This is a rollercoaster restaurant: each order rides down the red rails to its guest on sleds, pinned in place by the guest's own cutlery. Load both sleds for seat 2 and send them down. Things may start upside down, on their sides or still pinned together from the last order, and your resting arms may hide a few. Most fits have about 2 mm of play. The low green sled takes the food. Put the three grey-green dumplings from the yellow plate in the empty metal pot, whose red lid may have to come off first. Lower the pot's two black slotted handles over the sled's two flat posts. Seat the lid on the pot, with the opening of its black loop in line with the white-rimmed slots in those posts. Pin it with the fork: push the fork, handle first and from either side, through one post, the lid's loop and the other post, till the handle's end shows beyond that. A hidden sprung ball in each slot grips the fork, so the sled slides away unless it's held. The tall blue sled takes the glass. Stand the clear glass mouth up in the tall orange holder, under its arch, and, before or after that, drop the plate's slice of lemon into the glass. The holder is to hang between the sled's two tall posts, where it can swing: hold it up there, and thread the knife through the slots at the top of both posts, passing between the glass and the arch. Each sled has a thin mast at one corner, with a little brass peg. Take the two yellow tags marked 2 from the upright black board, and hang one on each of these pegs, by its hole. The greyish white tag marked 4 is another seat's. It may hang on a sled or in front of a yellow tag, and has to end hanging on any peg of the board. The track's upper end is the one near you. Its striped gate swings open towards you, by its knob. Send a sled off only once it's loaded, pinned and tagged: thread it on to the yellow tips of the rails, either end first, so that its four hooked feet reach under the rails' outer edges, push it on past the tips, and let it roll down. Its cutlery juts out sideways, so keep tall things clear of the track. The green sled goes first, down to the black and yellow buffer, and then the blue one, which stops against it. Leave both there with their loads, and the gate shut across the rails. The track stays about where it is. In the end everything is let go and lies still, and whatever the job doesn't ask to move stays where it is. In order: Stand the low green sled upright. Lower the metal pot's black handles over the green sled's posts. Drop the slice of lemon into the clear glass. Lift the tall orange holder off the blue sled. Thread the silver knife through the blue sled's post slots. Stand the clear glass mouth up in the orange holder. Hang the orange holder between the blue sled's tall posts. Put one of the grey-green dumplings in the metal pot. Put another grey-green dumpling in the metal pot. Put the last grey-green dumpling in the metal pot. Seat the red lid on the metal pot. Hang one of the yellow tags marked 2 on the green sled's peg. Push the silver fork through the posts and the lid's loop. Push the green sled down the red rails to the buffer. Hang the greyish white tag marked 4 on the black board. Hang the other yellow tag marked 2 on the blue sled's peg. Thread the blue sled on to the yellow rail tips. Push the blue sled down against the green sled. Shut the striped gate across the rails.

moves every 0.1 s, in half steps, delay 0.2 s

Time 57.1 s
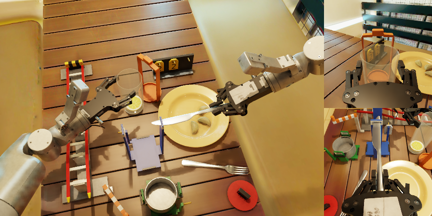C561 R529656339416550477474499596013e626612288 L470668367571501571571500429065e409637249

L528500529
L528500529
L528498529
L527498528
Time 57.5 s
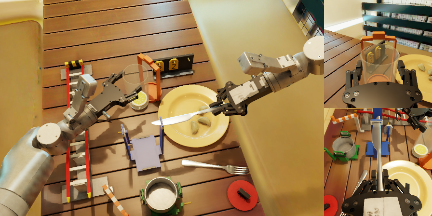C561 R529656339416550477474499596013e626612288 L474668372571501571571500429065e413638253

L525500526
L522500523
L520500519
L517500518
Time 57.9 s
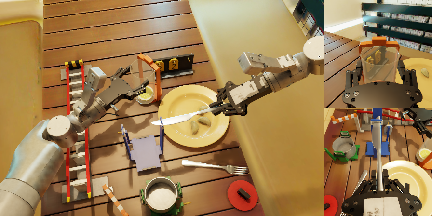C561 R529656339416550477474499596013e626612288 L479668377571501571571500429065e417639258

L515500516
L512498513
L509500506
L503500503
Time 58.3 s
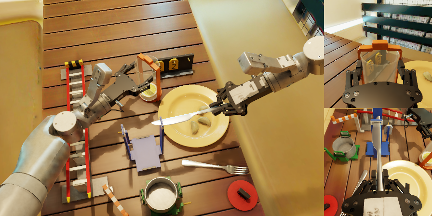C561 R529656339416550477474499596013e626612288 L482668380571501571571500429065e420640261

L502506500
L502510500
L504512501
L504516501
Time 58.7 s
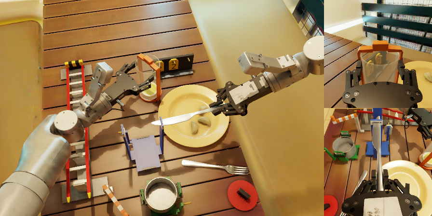C561 R529656339416550477474499596013e626612288 L482668381571500571571500429065e420640261

L502516498
L500514498
L498514498
L498514498
